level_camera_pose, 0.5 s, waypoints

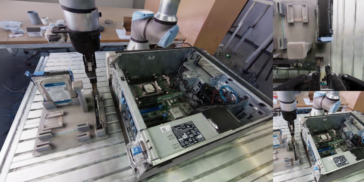R -122 291 328, 0 100 0, -29 0 96, 13. Camera 416, 9 72 69, 99 -12 0
R469573332500600500471500596013

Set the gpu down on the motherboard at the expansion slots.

R471544332502600499476501597000
